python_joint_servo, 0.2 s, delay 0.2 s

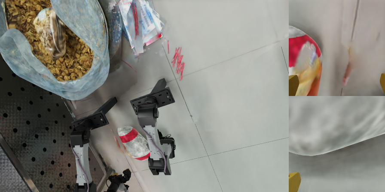R joints 167 185 93 22 54 64, -353 28 58, -1 83 -56, 100 3 2, 94. L joints 168 160 109 -37 -1 -19, -466 283 190, -3 -3 -100, -13 99 -2, 93. Camera 256 -500 1303, -22 33 -92, -40 -89 -23
right.servo_j([2.913, 3.237, 1.631, 0.380, 0.940, 1.121])
right.gripper.move(0.094)
left.servo_j([2.931, 2.789, 1.898, -0.653, -0.021, -0.340])
left.gripper.move(0.093)

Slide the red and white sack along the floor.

right.servo_j([2.798, 3.249, 1.714, 0.349, 0.943, 1.066])
left.servo_j([2.931, 2.786, 1.900, -0.653, -0.025, -0.340])
left.gripper.move(0.094)
